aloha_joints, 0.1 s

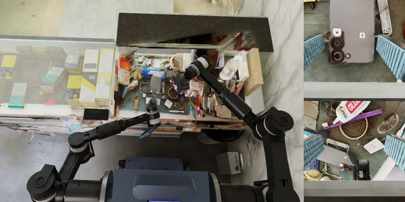R joints -5 87 -43 84 77 115, 558 -110 134, 15 7 -99, -95 -27 -17, 84. L joints 30 98 -55 -31 64 -73, 568 19 21, 53 -4 -84, -8 -100 0, 75. Camera 79 39 1330, 32 0 -95, 3 -100 1
[0.530, 1.707, -0.956, -0.540, 1.109, -1.273, 0.89, -0.086, 1.520, -0.759, 1.470, 1.339, 2.002, 0.99]

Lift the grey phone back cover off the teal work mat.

[0.541, 1.714, -0.941, -0.530, 1.099, -1.271, 0.92, -0.086, 1.520, -0.759, 1.470, 1.339, 2.002, 0.99]
